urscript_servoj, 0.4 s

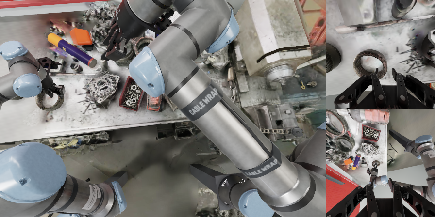R joints -48 -110 -59 -75 122 -212, 530 132 483, -8 64 -76, -98 9 18, 48. L joints -66 -114 -98 -70 98 34, 544 489 71, -24 5 -97, -18 -98 0, 48. Camera 260 20 922, 20 -6 -98, -9 -99 5
servoj([-0.8456, -1.9161, -1.0366, -1.3116, 2.1333, -3.7041]) # right
rq_move(114) # right
servoj([-1.1508, -1.9903, -1.7036, -1.2159, 1.7120, 0.5856]) # left
rq_move(115) # left

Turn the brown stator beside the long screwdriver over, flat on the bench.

rq_move(116) # right
servoj([-1.1388, -2.0368, -1.7788, -1.0985, 1.7105, 0.5938]) # left
